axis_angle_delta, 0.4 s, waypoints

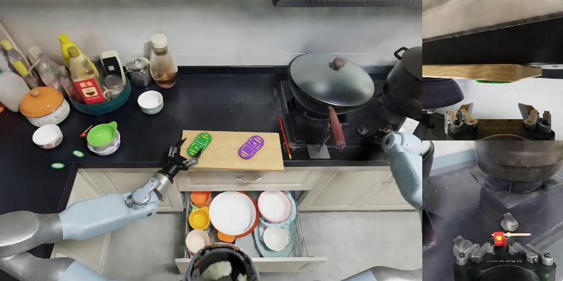R 632 -697 51, 65 -40 -64, -53 -85 0, 17. L 569 85 66, 85 -53 -5, 53 85 0, 79. Camera 2 18 891, 58 0 -82, 0 -100 0

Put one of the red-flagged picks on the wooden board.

right position: -9.9 12.3 0.0; rotation: 0.05 0.01 1.00 8.9; gripper: 0.0
left position: -0.8 0.5 0.9; rotation: -0.94 0.23 -0.26 0.2; gripper: 8.0
